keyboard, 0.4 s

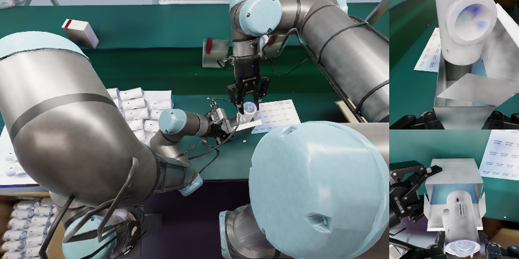R 185 566 310, 19 76 -62, 96 0 28, 49. L 140 720 296, 68 71 20, 28 0 -96, 58. Camera 783, 1 92 38, 100 -1 0

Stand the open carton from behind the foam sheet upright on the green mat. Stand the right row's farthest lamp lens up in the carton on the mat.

R> a1 f29 x11 L> x1
